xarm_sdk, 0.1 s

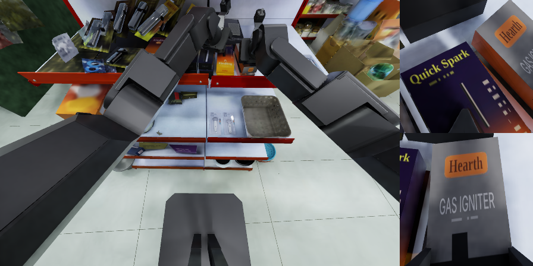R 730 -156 365, 71 1 -71, 2 -100 0, 50. L 763 -63 379, 49 -50 -71, -61 -78 12, 0. Base. Camera 216 26 656, 50 1 -87, 1 -100 -1
right.set_servo_cartesian([729.9, -155.7, 365.4, 179.9, -45.0, 1.2])
right.set_gripper_position(428)
left.set_servo_cartesian([763.1, -62.6, 378.8, 170.1, -43.9, -31.3])
left.set_gripper_position(0)
base.move(0.0, 0.0, 0.0)

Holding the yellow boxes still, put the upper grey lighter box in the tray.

right.set_servo_cartesian([718.5, -153.6, 366.7, 180.8, -44.5, 0.4])
right.set_gripper_position(70)
left.set_servo_cartesian([763.2, -62.6, 379.0, 170.0, -43.9, -31.3])
